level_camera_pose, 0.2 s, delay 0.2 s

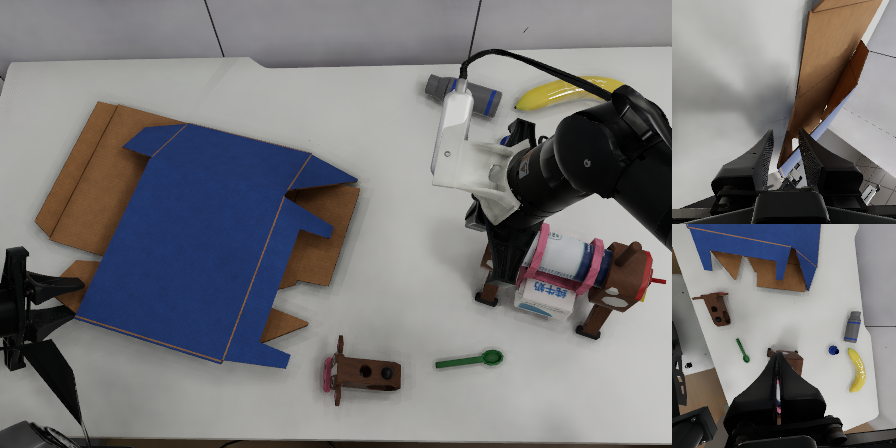R 116 627 272, -28 95 14, 21 -8 97, 0. L -392 797 247, 64 64 41, 23 -68 70, 33. Camera 851, -5 92 40, 100 5 0
R529657318472595514521492597000 L402699312564564541523432570033

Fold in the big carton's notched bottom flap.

R511661317463592512521495598000 L407703313565564540523433570032
